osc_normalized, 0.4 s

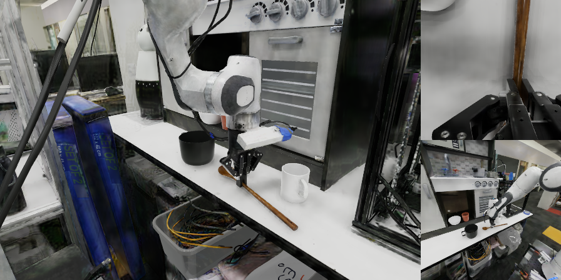R 583 59 15, 0 0 -100, -94 34 0, 11. Camera 56 -327 398, 67 65 -36, 68 -73 -3

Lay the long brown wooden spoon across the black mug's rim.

[0.001, 0.004, 0.171, 0.000, -0.004, 0.001, 0.99]
